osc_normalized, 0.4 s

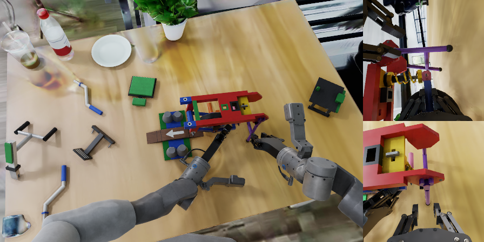R 464 -174 93, 64 32 -70, 23 -95 -22, 27. L 497 -88 54, 86 -51 -3, 0 5 -100, 12. Camera 123 25 878, 43 4 -90, 10 -100 0

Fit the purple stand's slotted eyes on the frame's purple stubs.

[0.000, 0.000, 0.000, 0.000, 0.000, 0.000, 0.22, 0.002, -0.001, -0.021, 0.072, 0.024, 0.007, 0.19]
